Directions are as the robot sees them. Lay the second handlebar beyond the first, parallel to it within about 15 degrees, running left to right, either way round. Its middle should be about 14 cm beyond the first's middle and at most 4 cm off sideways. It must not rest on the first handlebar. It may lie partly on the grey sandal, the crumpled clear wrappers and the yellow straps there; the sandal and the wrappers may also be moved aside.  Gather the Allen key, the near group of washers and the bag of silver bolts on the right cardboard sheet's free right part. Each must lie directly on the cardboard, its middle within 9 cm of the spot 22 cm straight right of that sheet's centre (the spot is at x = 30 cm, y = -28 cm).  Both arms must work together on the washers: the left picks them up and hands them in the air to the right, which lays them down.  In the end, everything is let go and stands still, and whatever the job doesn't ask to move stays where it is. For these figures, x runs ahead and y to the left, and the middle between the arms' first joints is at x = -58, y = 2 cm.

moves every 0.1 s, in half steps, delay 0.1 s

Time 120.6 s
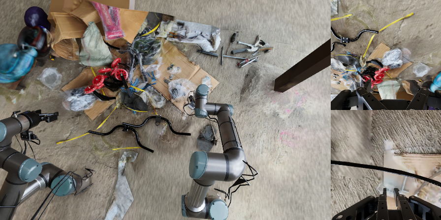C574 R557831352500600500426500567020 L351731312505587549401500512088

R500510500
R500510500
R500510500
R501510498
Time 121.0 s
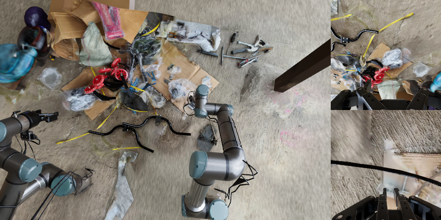C574 R557832352500600500426500567020 L351731312505587549401500512088

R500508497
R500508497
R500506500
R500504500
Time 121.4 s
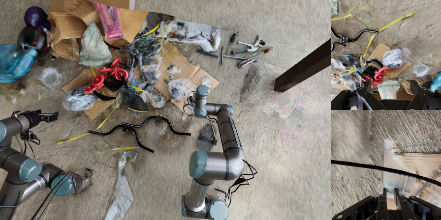C574 R557833352500600500426500567020 L351731312505587549401500512088

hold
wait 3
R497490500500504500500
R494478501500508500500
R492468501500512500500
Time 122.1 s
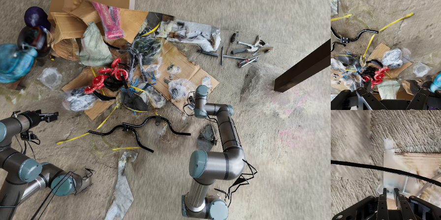C574 R557834352500600499427501568020 L351731312505587549401500512088

R482466504502518501500
R474468506502520501500
R468476507502522501500
R465480507502522501500
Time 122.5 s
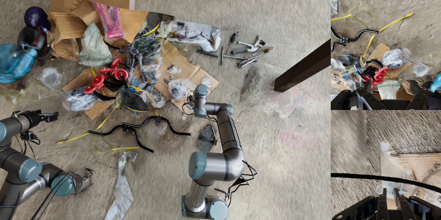C574 R555831352500600499432500573020 L351731312505587549401500512088

R465482507500520500500
R468486507500518500500
R472492505500516500500
R475500504500514500500
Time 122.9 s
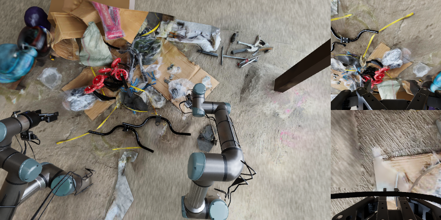C574 R551829353500600500437500578020 L351731312505587549401500512088

R478506504500512500500
R480508503500512500500
R483508503500510500500
R485508504500510500500
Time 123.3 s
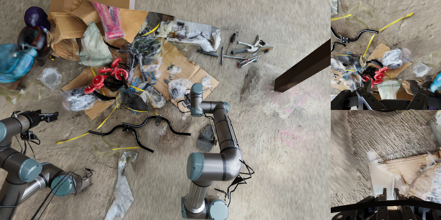C574 R548830353500600499442500582020 L351731312505587549401500512088

R487506505500508500500
R488506504500508500500
R489506505500506500500
R492506501
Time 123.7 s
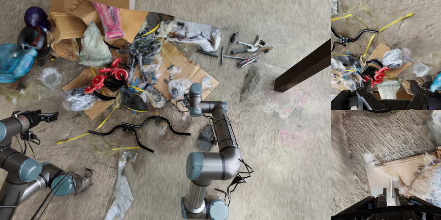C574 R547831354500600499445501584020 L351731312505587549401500512088

R494506501
R496506502
R499506502
R499508502
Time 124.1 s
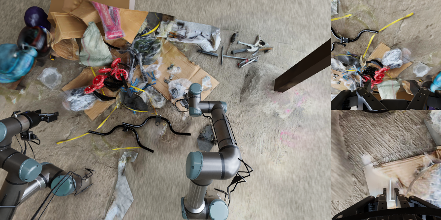C574 R546831354500600499446501584020 L351731312505587549401500512088

R500508500
R500508500
R500508500
R500510500
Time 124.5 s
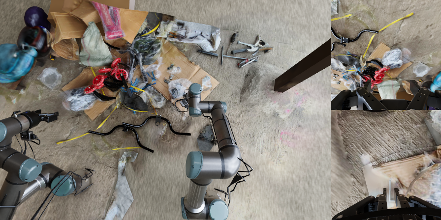C574 R546832354500600500446500584020 L351731312505587549401500512088

R500510500
R501510498
R500508497
R500506497
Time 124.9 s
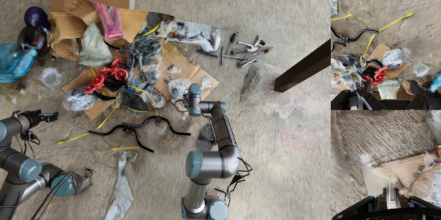C574 R546833354500600500446500584020 L351731312505587549401500512088

R500504497
hold
hold
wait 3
R500500503500500500479
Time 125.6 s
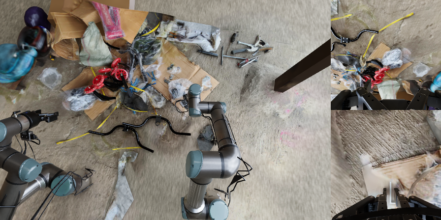C574 R546834354500600499446501584020 L351731312505587549401500512088

R500500503500500500479
R500500503500500500479
hold
R500500500500500500487
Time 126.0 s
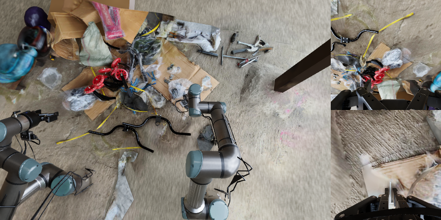C574 R546834354500600499446501584001 L351731312505587549401500512088

hold
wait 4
R503488500
R504476501
R507464500
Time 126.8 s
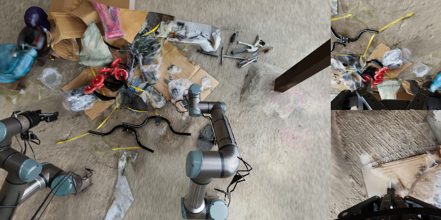C574 R546834353500600499446501584003 L351731312505587549401500512088

R509454501
R510446503
R509452501
R509452501
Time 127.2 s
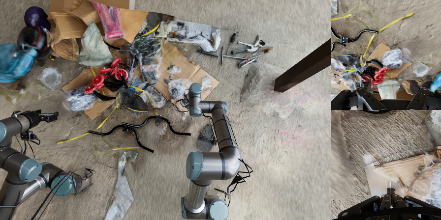C574 R547829353500600499446501584003 L351731312505587549401500512088

R510452503
R510448503
R510446503
R510444503
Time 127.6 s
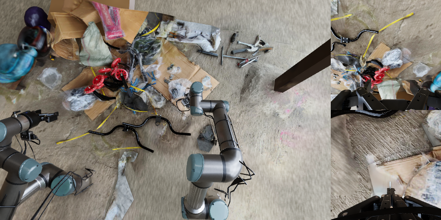C574 R548824353500600499446501584003 L351731312505587549401500512088

R512444501
R512444501
R512444501
R509456501
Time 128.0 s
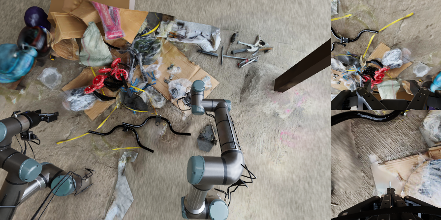C574 R549819353500600499446501584003 L351731312505587549401500512088

R509454501
R509454501
R510450503
R510446503
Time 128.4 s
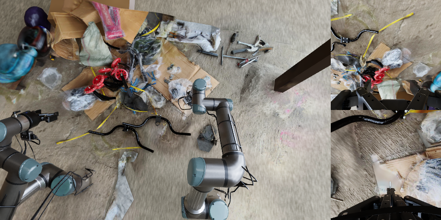C574 R550814353500600499446501584003 L351731312505587549401500512088

R510450503
R509460501
R506472502
R503480502
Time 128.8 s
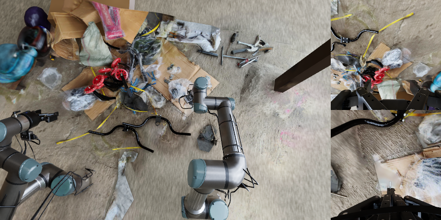C574 R551810353500600499446501584003 L351731312505587549401500512088

R502486501
R502490501
R502492501
R502492501
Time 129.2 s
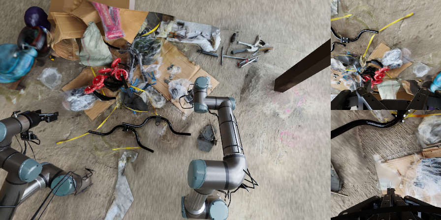C574 R551808353500600499446501584003 L351731312505587549401500512088

R502492501
R502492501
R502494501
R502496501
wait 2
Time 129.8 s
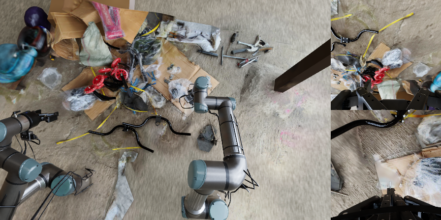C574 R551808353500600499446501584003 L351731312505587549401500512088

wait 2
R500500510
R504502535500494500497
R513504571501488498497
R522514611501480498497
R530522647502472497497
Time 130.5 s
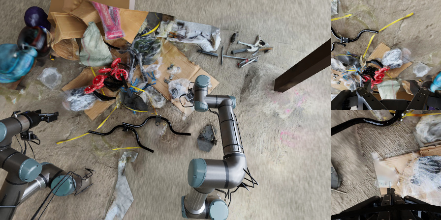C574 R552807358500600500444500583003 L351731312505587549401500512088

R538530674502466497497
R545542689502462497497
R549552690503460495497
R551562681503460495497
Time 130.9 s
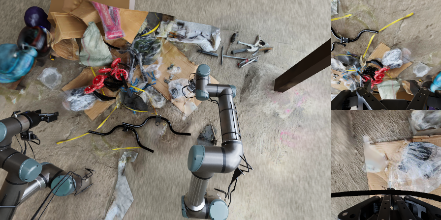C574 R556810380501600502432500574003 L351731312505587549401500512088

R551566664503462495497
R545566640502464497497
R539562611502470497497
R530550578501476498497
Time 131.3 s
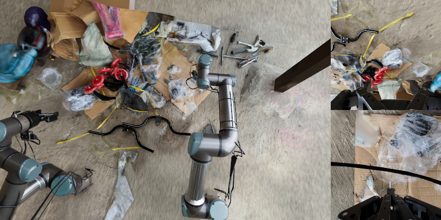C574 R562816397502600504423499563003 L351731312505587549401500512088

R520536548501484498497
R513524526501492498497
R506516512
R504512505
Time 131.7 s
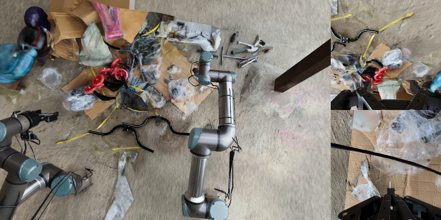C574 R564821405503600505418499557003 L351731312505587549401500512088

R502510504
R502508501
R502508501
R500508500
R500508500
R500508500
R500506500
R500506500
R500506500
R500506500
R501506498
R501504498
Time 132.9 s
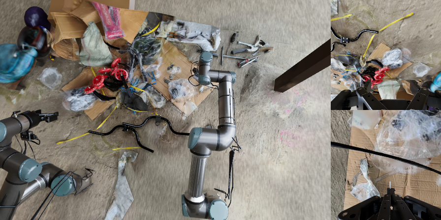C574 R565821405503600505418500557003 L351731312505587549401500512088

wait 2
R500514500
R498526499
R498538499
R498540499
R498544499
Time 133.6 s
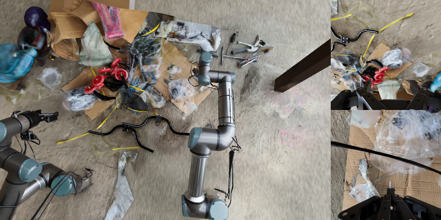C574 R565824405503600505418500557003 L351731312505587549401500512088

R500546497
R500548497
R500540497
R500534500
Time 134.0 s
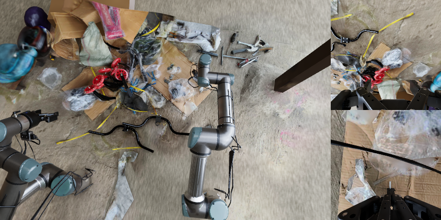C574 R565830405503600505418500557003 L351731312505587549401500512088

R500528500
R500520500497500500514
R498514499497500500511
R498508499498500499511
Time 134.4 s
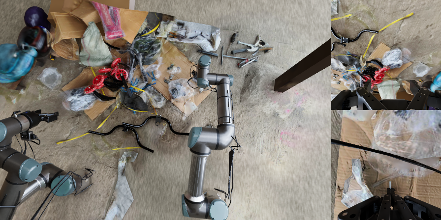C574 R565833405503600504418500557003 L351731312505587549401500512088

R500502500500500500511
R500500500500500500507
hold
hold
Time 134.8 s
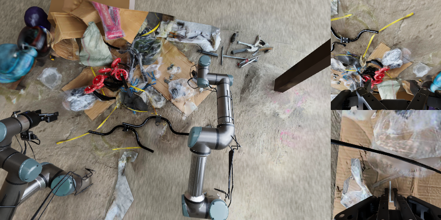C574 R565833405503600504418500557013 L351731312505587549401500512088

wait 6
R498488499
R498476499
R500464500
R500456500
R500448500503500500515
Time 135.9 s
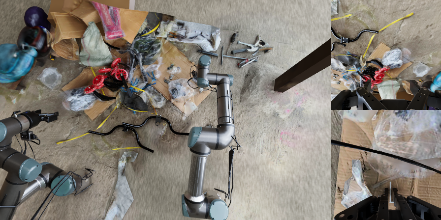C574 R565831405503600503418500557013 L351731312505587549401500512088

R500446500503500500515
R500444497503500500515
R500444497500500500515
R498442496500500500508
